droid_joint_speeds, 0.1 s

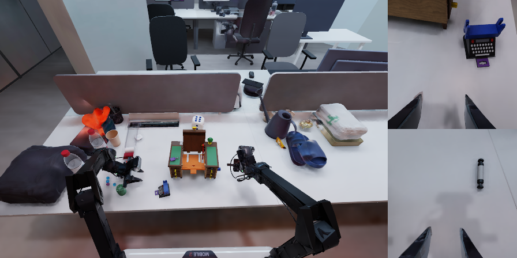R joints 16 92 62 -24 19 19, 409 -242 105, 60 -15 -78, -18 -98 6, 32. L joints 17 118 89 -70 44 106, 374 291 68, 6 -71 -70, -99 -10 3, 49. Camera -57 29 865, 69 -2 -72, -2 -100 1

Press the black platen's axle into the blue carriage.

[-0.43, 0.38, 0.37, -0.05, -0.19, -0.16, 0.64, 0.00, 0.00, 0.00, 0.00, 0.00, 0.00, 0.45]
